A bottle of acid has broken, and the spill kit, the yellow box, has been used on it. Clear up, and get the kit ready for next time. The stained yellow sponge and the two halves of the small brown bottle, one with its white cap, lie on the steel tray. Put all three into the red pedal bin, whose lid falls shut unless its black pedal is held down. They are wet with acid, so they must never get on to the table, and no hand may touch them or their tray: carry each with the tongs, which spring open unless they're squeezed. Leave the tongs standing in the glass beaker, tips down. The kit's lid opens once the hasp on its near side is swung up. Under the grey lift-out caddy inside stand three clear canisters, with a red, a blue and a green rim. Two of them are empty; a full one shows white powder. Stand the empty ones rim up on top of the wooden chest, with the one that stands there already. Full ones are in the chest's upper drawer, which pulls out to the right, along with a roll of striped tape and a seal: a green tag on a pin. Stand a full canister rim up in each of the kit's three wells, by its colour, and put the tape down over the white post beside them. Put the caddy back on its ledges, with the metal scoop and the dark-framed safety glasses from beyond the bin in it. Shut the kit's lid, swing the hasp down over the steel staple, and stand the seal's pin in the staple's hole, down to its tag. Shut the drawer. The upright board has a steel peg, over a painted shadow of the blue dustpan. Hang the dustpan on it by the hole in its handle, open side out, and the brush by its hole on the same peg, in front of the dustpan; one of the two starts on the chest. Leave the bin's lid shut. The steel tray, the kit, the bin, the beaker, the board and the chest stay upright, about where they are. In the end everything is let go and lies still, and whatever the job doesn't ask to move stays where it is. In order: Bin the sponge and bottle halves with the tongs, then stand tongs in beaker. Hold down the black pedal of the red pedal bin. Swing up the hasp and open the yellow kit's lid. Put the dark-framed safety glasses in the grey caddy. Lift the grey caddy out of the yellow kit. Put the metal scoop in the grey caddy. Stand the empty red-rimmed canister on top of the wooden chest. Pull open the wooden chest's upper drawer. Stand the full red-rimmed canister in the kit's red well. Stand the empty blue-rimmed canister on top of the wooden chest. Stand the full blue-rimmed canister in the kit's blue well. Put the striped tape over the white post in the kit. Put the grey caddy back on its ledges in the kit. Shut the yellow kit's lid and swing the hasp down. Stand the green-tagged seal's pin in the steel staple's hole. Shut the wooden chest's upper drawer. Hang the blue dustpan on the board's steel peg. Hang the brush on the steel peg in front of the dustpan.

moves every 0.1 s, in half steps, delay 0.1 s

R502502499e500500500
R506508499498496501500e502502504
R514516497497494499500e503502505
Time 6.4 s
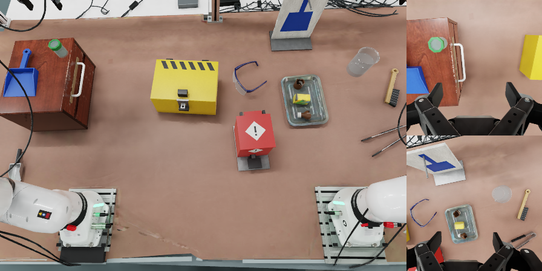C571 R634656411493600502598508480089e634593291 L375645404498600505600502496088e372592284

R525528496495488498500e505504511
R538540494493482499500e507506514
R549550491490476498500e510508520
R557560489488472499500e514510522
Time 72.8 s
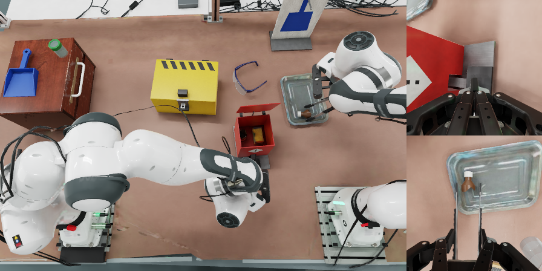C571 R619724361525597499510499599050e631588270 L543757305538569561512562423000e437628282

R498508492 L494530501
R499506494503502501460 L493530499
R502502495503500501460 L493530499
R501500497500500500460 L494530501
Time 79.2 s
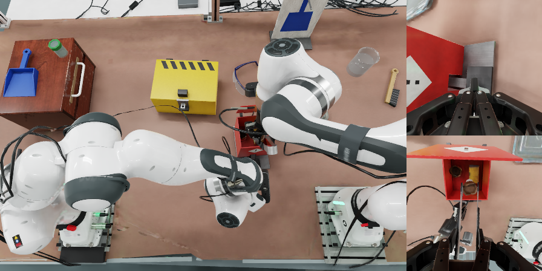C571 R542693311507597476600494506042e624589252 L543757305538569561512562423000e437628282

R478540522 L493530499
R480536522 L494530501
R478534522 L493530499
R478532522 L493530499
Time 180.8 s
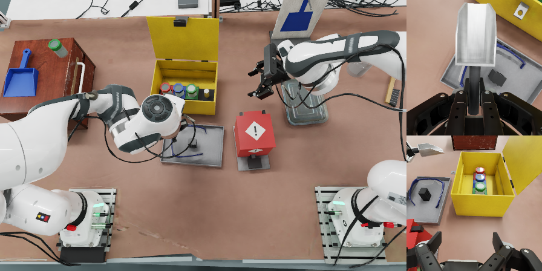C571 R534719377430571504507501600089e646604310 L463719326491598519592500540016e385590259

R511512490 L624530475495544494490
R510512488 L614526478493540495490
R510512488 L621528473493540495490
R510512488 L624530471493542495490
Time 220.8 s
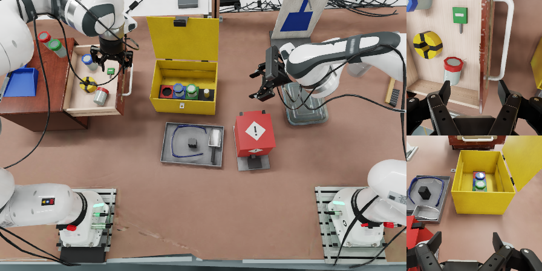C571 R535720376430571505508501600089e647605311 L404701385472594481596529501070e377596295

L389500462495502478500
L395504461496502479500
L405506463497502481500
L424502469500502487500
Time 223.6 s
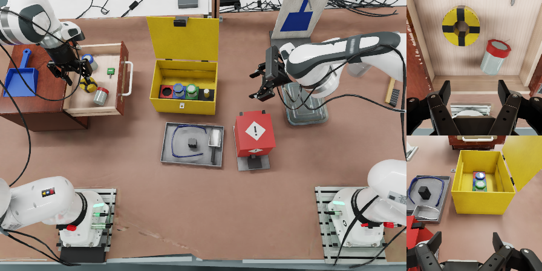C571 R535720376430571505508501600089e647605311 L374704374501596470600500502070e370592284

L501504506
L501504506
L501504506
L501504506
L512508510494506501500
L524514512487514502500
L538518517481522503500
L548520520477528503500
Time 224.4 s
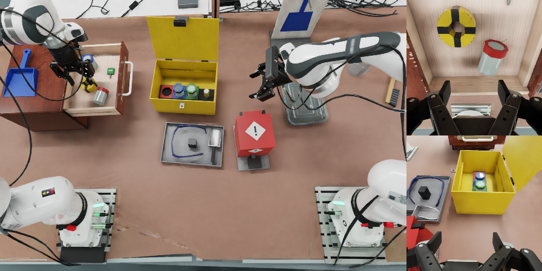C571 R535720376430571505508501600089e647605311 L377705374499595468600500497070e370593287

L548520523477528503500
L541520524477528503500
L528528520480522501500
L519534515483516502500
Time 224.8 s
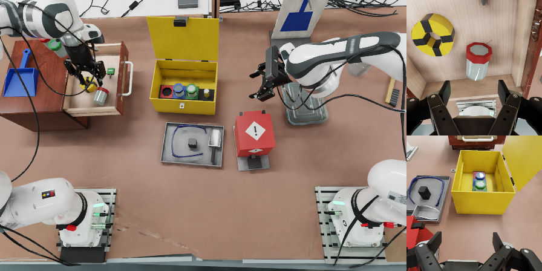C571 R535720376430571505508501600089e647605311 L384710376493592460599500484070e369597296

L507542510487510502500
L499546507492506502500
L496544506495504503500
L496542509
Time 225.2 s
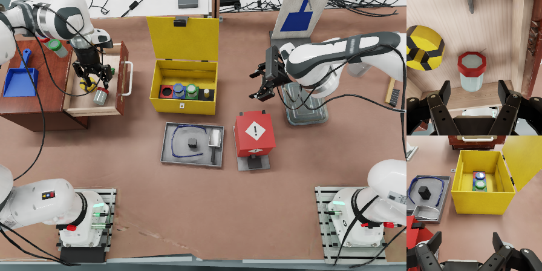C571 R535720376430571505508501600089e647605311 L386717376492590456598499480070e369600303

L496532509
L496528506
L496524506
L496522504
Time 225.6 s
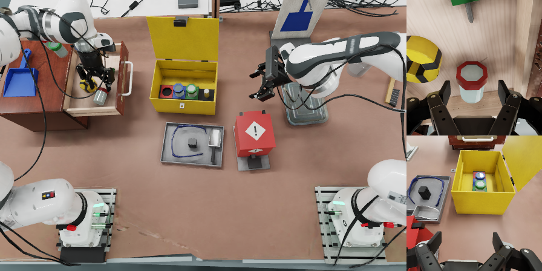C571 R535720376430571505508501600089e647605311 L386721377493589456598498480070e368602305

L495522503
L496522500
L495520498
L493518495
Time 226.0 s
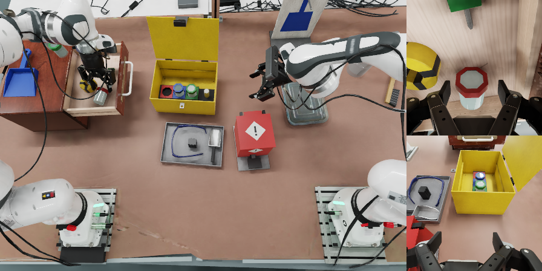C571 R535720376430571505508501600089e647605311 L386724377493589456598498479070e368603307

L492518493
L493514495
L492510497
L492506497
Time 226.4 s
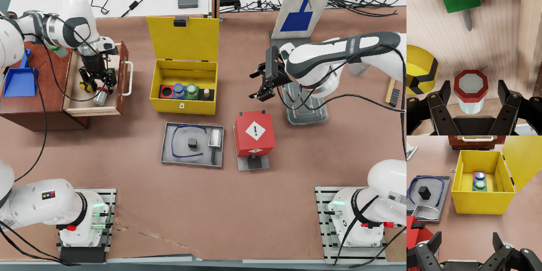C571 R535720376430571505508501600089e647605311 L386725376493589456598498479070e367603307

L493506499
L493506499
L493506499
L495504498
L497504499
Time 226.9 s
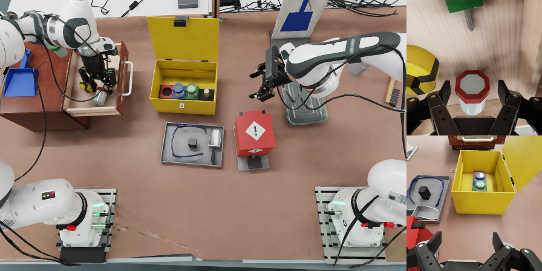C571 R535720376430571505508501600089e647605311 L385726376491589456598499479070e368603307

L498502501499500503460
L498500501500500500460
L500500500500500500460
L500498500500500500460
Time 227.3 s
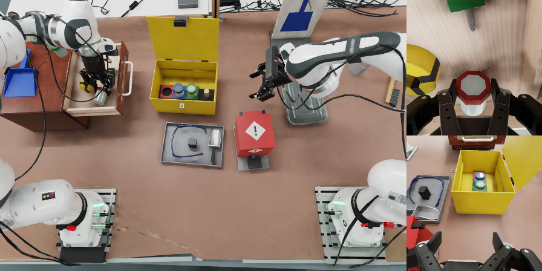C571 R535720376430571505508501600089e647605311 L385726376490589456598500479046e368603307

L500498500500500500460
L500498500500500500460
L500498500500500500460
hold
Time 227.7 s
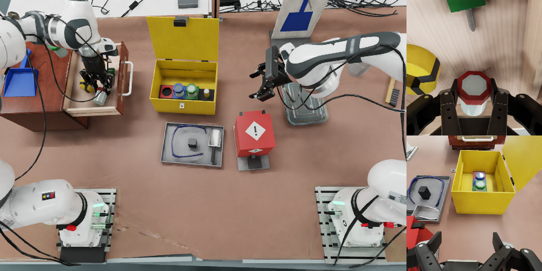C571 R535720376430571505508501600089e647605311 L385726376490589456598500479046e368603307

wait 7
L500472500
L500446500
L498410501
L498380496501502497490
L496376493508506489490
L496384488513510482490
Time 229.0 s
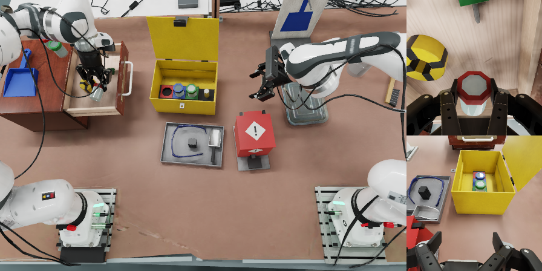C571 R535720376430571505508501600089e647605311 L384716378489590458598502478046e369600302

L490400480520516474490
L482416469524520468490
L477428464529524465490
L475432463534524465490
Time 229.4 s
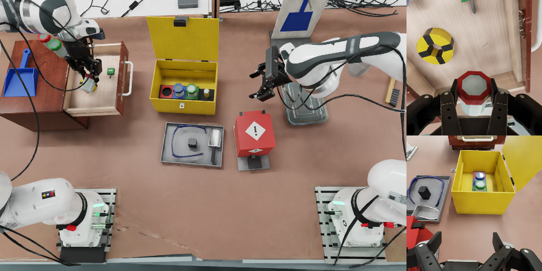C571 R535720376430571505508501600089e647605311 L382704379496594467595494471046e370595292

L473434464536524464490
L474432466538524465490
L475434468540526464490
L474438471540526464490
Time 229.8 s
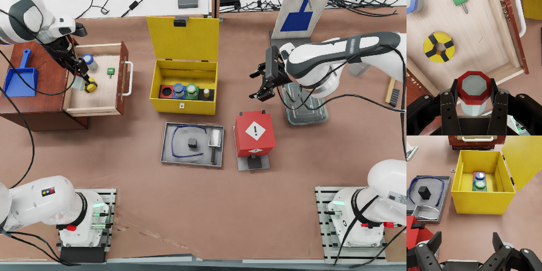C571 R535720376430571505508501600089e647605311 L378695376510598483589484457046e373590276

L472444471540524464490
L470450472539524467490
L469458473541524466490
L469464473541524466490
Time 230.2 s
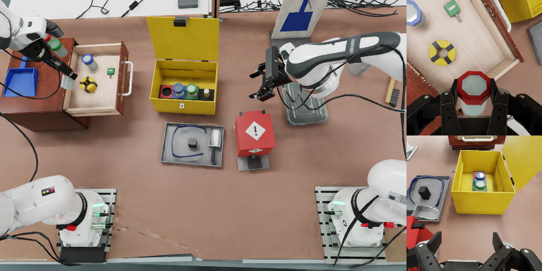C571 R535720376430571505508501600089e647605311 L372687373527596500577478441046e375589261

L467472474540524464490
L465478475540524464490
L463484476543524465490
L461488477543524465490
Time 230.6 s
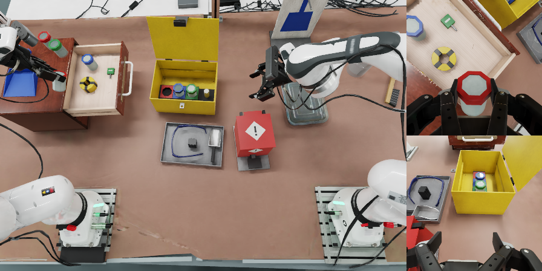C571 R535720376430571505508501600089e647605311 L365685370544589512565477427046e374589255

L461488477543524465490
L463486476542524463490
L464484478540524464490
L463486480539526462490
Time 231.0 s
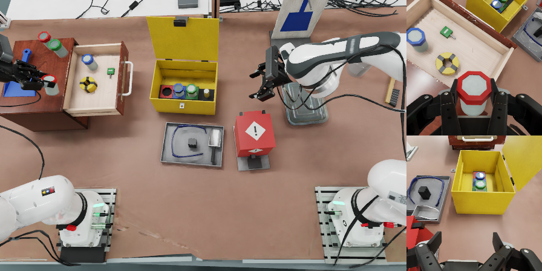C571 R535720376430571505508501600089e647605311 L357685365560577521552483416046e370589254

L462488488539526462490
L458492492537524463490
L458490501534522465490
L459488507531520469490
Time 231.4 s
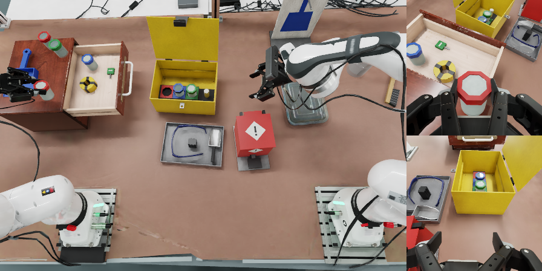C571 R535720376430571505508501600089e647605311 L351686360574562525539491408046e365589258

L464486514527516473490
L470486515524514477490
L474496515520510481490
L479506515517508485490
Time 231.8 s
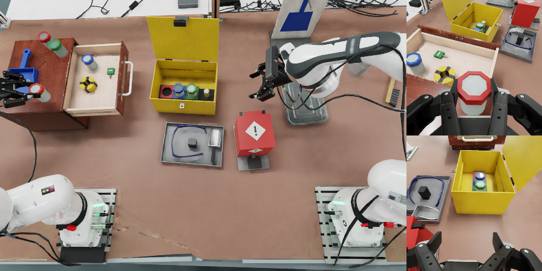C571 R535720376430571505508501600089e647605311 L347687359581553524531495405046e361589265

L484514517514504488490
L488518517512502489490
L493508517511500490490
L493506517509500491490
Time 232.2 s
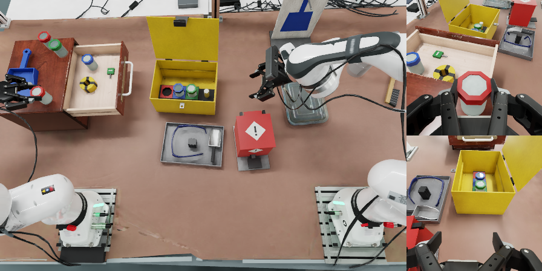C571 R535720376430571505508501600089e647605311 L346692359583550523528497404046e358590271

L493504517510498493490
L491504518508498494490
L491504518508498494490
L491506518508498494490
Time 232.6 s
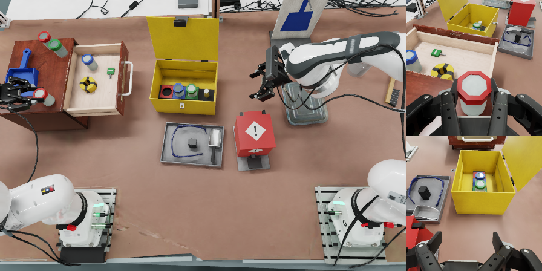C571 R535720376430571505508501600089e647605311 L346695358584549522527497404046e357591273

L490504521509496495490
L490504521509496495490
L488504522509496495490
L489500519509496495490
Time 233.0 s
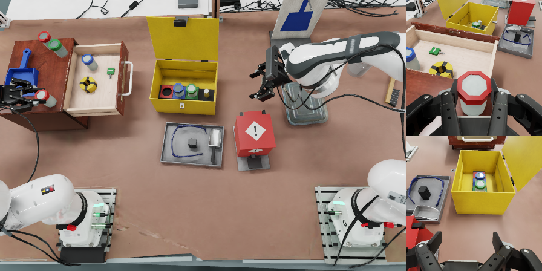C571 R535720376430571505508501600089e647605311 L346697358584549522527497404046e356591275

L489498519509496495490
L489496519509496495490
L489496519509496495490
L489496519509496495490
L489496519509496495490
L492498515507498496490
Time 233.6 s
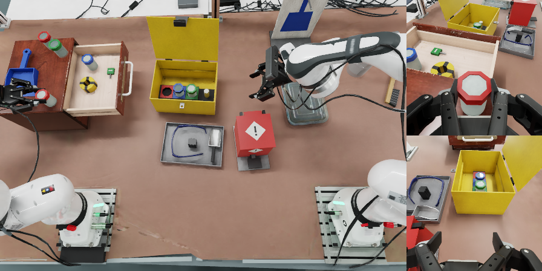C571 R535720376430571505508501600089e647605311 L346697359585547524528498404046e356591276

L495496512
L497498508
L500498504
hold
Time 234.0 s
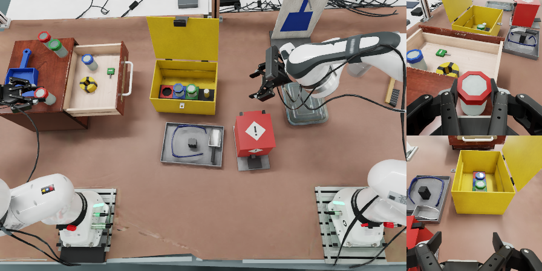C571 R535720376430571505508501600089e647605311 L345697361585546526529500404046e355592277

hold
hold
L504498498
L504498498
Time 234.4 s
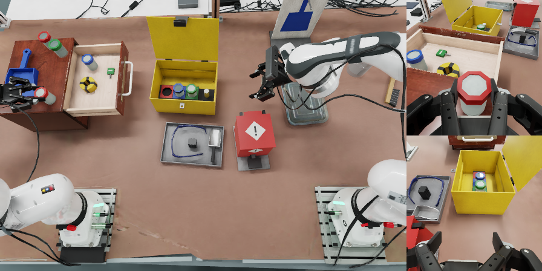C571 R535720376430571505508501600089e647605311 L345697361585546525528500404046e355592277

L504498498
L503498496
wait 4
L501498497500500500529
L501498497500500500529
L501500497500500500529
L499500498501500502521
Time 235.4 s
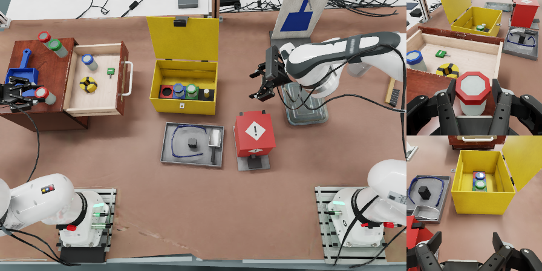C571 R535720376430571505508501600089e647605311 L345697361585546525528500404068e355592277

L499500498501500502507
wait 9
L500474500
L500446500
L499420498498498505500
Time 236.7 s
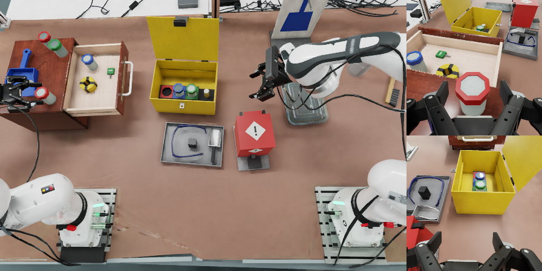C571 R535720376430571505508501600089e647605311 L345696361585546525528501404075e355591276

L501400497494498510500
L503406492489500519500
L504418491485502528500
L505436493482502540500
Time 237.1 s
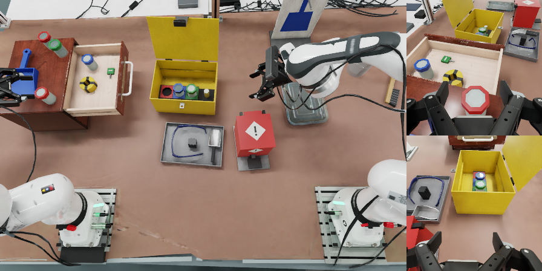C571 R535720376430571505508501600089e647605311 L344684361582551526529502404075e360590268

L502450499481500547500
L504462503481498552500
L502470504481498555500
L502486504481498555500
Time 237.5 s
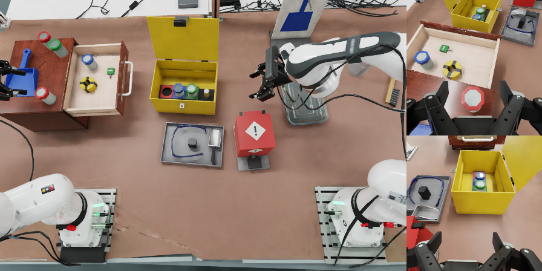C571 R535720376430571505508501600089e647605311 L344676360568570521528501404075e367589257

L501500502482498554500
L501512502482498554500
L502522499482496554500
L504524498483496551500
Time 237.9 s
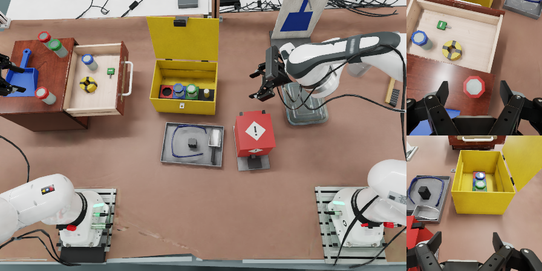C571 R535720376430571505508501600089e647605311 L343676361542590512527501404075e373589250

L504524496485496550500
L504520496487498545500
L504518494489498539500
L502514495491498531500
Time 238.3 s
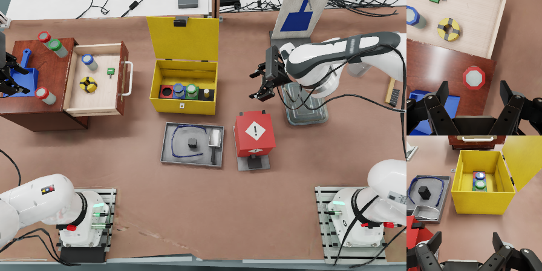C571 R535720376430571505508501600089e647605311 L344678361522597506527500404075e376589249

L500512496493496526500
L498510496494496523500
L498508496495496521500
L501506497496498515500
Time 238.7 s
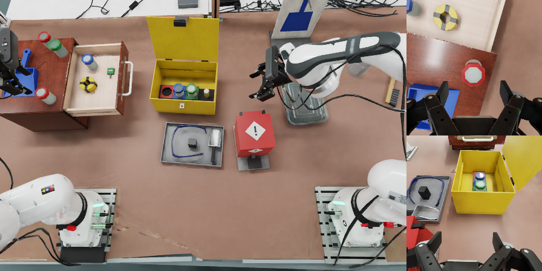C571 R535720376430571505508501600089e647605311 L344680361508600502527500404075e378590248

L501504497497498513500
L498504496497498513500
L498504496499496512500
L501504497498496510500
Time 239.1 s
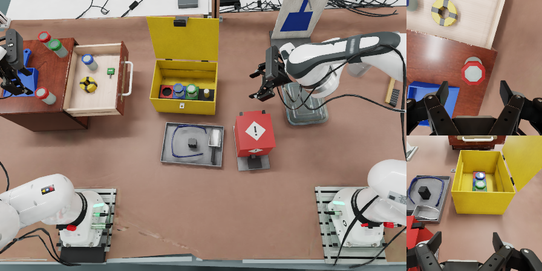C571 R535720376430571505508501600089e647605311 L344681361504600501527500404075e378590249

L501502497499498507500
hold
hold
hold
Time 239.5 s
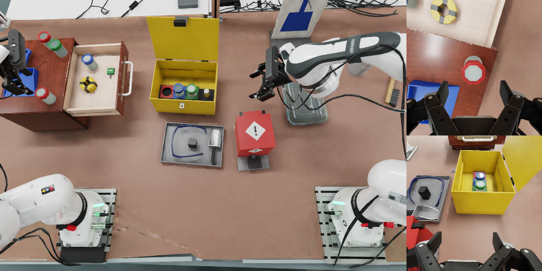C571 R535720376430571505508501600089e647605311 L343681361502600500527500404075e379590248

hold
hold
hold
hold
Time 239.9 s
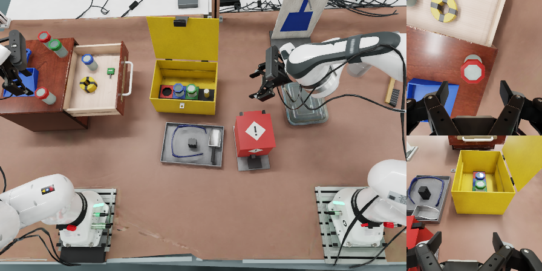C571 R535720376430571505508501600089e647605311 L344681360500600500528500404075e379590248

hold
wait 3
L497520504
L495538507
L496552509
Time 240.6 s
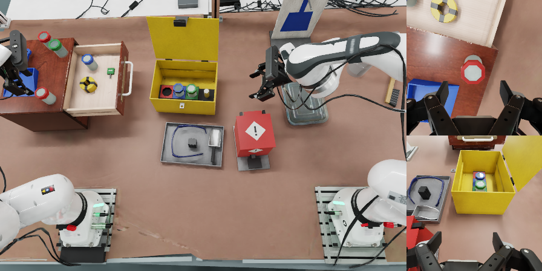C571 R535720376430571505508501600089e647605311 L344682361500600501528501404075e379590248

L496560509
L496560511
L496556511
L496544511
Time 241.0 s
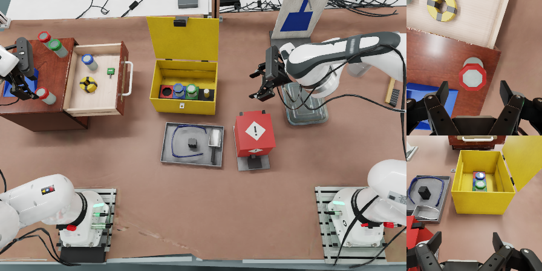C571 R535720376430571505508501600089e647605311 L343689360499600502528502404075e379590249

L496538511
L496534511
L496530511
L497530508
